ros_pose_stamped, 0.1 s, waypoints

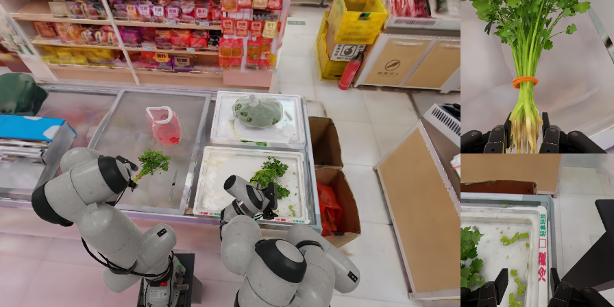R 258 -217 130, -6 -64 -76, -100 6 2, 55. L 411 525 108, 22 -13 -97, -50 -87 0, 36. Camera -151 -2 1255, 55 1 -83, 0 -100 -1
right_pose: {position: {x: 0.2583, y: -0.2174, z: 0.1303}, orientation: {x: 0.646, y: -0.682, z: 0.227, w: 0.258}}
right_gripper: {position: 0.0554}
left_pose: {position: {x: 0.4107, y: 0.5250, z: 0.1081}, orientation: {x: 0.958, y: -0.256, z: 0.125, w: 0.032}}
left_gripper: {position: 0.0364}

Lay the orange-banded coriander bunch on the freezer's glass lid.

right_pose: {position: {x: 0.2523, y: -0.2174, z: 0.0963}, orientation: {x: 0.644, y: -0.684, z: 0.227, w: 0.256}}
right_gripper: {position: 0.0557}
left_pose: {position: {x: 0.4057, y: 0.5300, z: 0.0681}, orientation: {x: 0.963, y: -0.238, z: 0.124, w: 0.032}}
left_gripper: {position: 0.0356}
